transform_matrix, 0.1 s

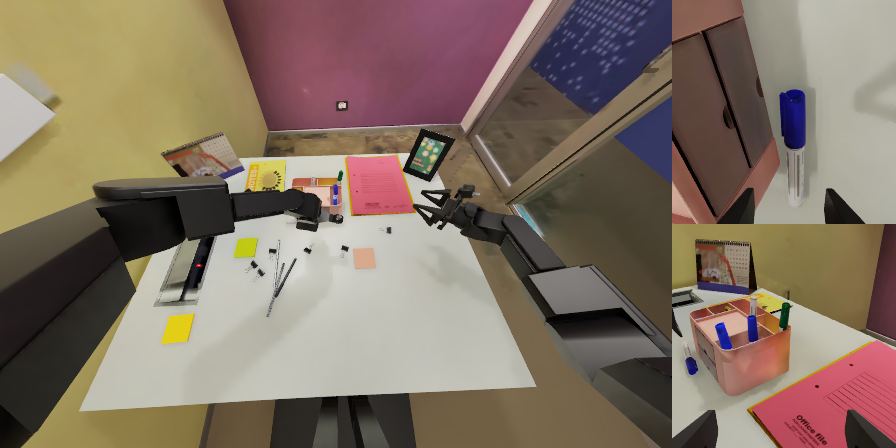R 568 -230 199, 57 82 -7, 82 -57 0, 60. L 566 122 89, 36 12 -93, -93 15 -34, 33. Base. Camera 219 26 661, 50 1 -87, 0 -100 0
right matrix: 0.042 0.821 0.569 0.568 0.058 -0.570 0.819 -0.230 0.997 -0.001 -0.072 0.199; gripper: 0.060
left matrix: -0.101 -0.927 0.360 0.566 -0.981 0.152 0.118 0.122 -0.165 -0.342 -0.925 0.089; gripper: 0.033
base: 0.000 0.000 0.000

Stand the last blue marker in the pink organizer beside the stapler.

right matrix: 0.042 0.821 0.569 0.568 0.058 -0.570 0.819 -0.230 0.997 -0.002 -0.072 0.198
left matrix: -0.087 -0.928 0.362 0.569 -0.984 0.136 0.114 0.119 -0.155 -0.346 -0.925 0.077; gripper: 0.032
base: 0.000 0.000 0.001
